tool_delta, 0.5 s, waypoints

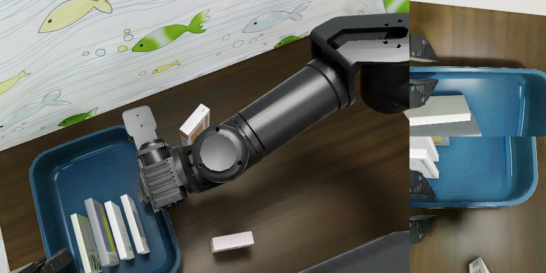R -101 721 146, -19 98 7, 91 15 38, 27. L -299 717 9, 2 94 34, 91 -15 38, 28. Camera 766, 0 94 35, 100 0 0

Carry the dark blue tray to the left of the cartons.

R509498442501500499503 L519507447502500500503
